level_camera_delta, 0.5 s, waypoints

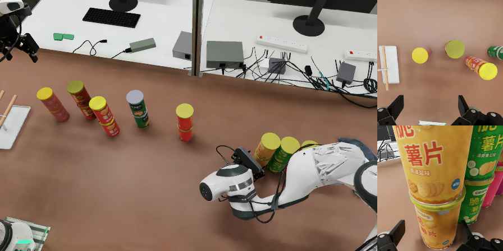R 299 1037 428, 70 47 54, 61 1 -79, 88. L -567 639 630, -1 100 -7, 99 0 -11, 88. Camera 1083, 0 86 50, 100 0 0

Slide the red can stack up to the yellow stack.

R399477494499434499501 L500500500
